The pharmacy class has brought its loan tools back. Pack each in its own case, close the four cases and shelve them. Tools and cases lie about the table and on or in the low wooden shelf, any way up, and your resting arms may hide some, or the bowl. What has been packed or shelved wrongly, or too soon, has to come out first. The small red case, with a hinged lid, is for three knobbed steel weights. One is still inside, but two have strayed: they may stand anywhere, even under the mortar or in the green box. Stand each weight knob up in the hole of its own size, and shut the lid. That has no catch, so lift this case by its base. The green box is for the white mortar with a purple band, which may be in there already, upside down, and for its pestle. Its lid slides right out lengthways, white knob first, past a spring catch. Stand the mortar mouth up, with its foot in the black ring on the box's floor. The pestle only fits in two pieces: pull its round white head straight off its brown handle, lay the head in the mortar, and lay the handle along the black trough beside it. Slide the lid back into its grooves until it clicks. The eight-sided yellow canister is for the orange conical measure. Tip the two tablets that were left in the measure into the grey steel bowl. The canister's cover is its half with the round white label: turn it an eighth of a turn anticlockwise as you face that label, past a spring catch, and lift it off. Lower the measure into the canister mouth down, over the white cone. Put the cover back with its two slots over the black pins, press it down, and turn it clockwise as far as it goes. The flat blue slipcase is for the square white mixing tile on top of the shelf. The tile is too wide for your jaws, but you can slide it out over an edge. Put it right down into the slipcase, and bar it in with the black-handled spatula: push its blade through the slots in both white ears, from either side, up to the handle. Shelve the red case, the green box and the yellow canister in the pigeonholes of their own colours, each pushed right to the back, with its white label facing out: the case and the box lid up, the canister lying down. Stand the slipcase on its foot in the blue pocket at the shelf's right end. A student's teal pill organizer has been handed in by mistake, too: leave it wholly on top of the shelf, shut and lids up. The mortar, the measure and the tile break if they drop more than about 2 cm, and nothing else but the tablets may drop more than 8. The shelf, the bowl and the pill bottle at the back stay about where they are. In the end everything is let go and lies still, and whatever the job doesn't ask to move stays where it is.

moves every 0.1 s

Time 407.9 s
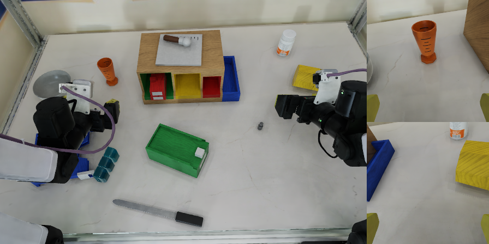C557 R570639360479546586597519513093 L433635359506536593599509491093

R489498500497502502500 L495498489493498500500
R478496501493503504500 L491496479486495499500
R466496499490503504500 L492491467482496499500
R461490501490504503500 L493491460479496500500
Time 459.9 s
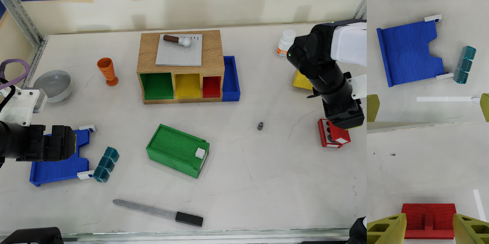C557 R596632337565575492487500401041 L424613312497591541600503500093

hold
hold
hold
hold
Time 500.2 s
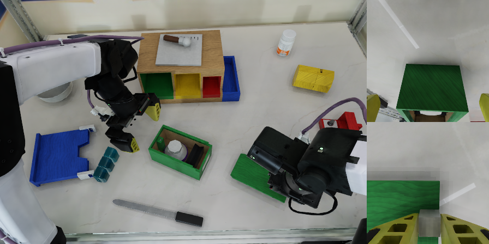C557 R553648300514597522587499450018 L470641332536591480541504591092

R500499505 L521476492499501486500
R500498505 L521477493499500486500
R501497504 L521481494498500487500
R501498504 L519487494497500488500
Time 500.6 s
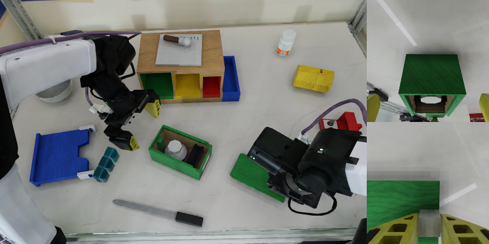C557 R552648301513596523587500450018 L471637332538590482541501591092

R501498504 L516492495497500490500
R501498503 L513495496497500492500
R500497503 L510496496498500494500
R499497502 L508497497498500495500
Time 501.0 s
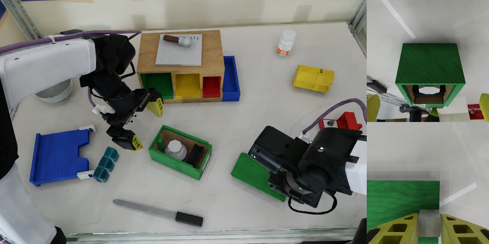C557 R553648301514596522586500449018 L474635331545587480541500591092

R499497502 L505499498499500497500
R499497502 L503500499
R499497502
R499497502
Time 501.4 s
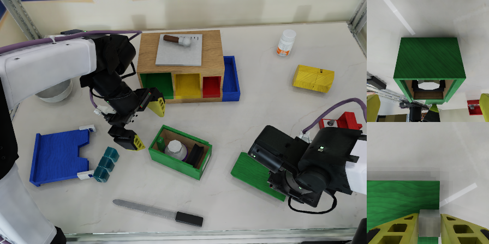C557 R553648301513596523586500449018 L475634331547586479541500591092

R500498501
L499502500
hold
hold
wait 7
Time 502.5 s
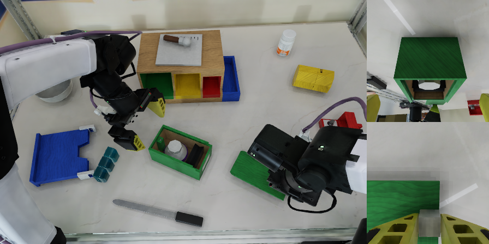C557 R553648302513596523586500449018 L475634331547586479541500591092

hold
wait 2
R499506501 L491501498506503502500
R498512501 L482502495512506503500
R499516501 L471493492518509505500
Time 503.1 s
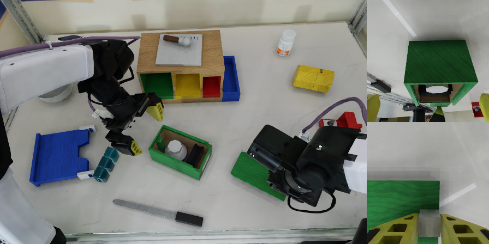C557 R553648301515596522586499449018 L473635327545587481544497590092

R498518501 L464482495523511506500
R498515502 L471484503519508505500
R497513502 L467486502519508507500
R497513502 L464490497518509510500
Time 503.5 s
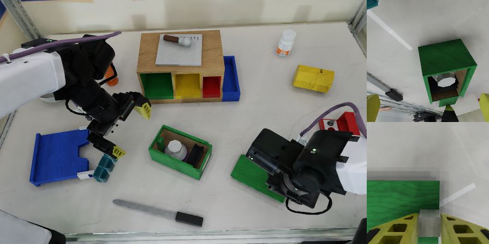C557 R553651301515596522586498448018 L465629325542591495551482584092

R498511501 L457489492520510512500
R498509501 L454484492522511514500
R497507502 L453484492521511516500
R498506501 L452486490519511518500
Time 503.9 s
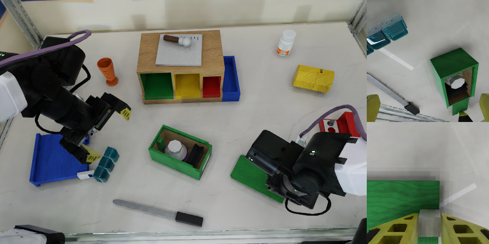C557 R553652301515596522586499448018 L453623321533593513560468574092

R498506501500500501522 L450488487517511520500
R499505501500500501522 L449488485515511521500
R495490498500501501518 L449487484514510523500
R493475493501502502500 L450487484513509524500
